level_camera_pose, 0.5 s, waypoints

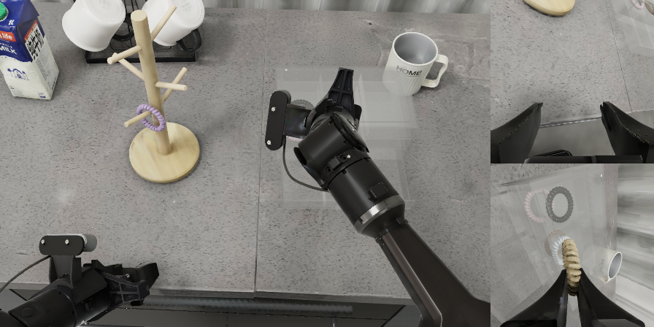R 135 624 440, 19 70 69, 17 -71 68, 10. L -164 722 232, 46 66 59, 87 -48 -14, 55. Camera 793, 0 87 50, 100 0 0
R534656360519570569517429568010 L459680308546566559587452486055

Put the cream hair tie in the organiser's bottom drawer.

R542667349524568569512427568003 L459684308544571555588454488056
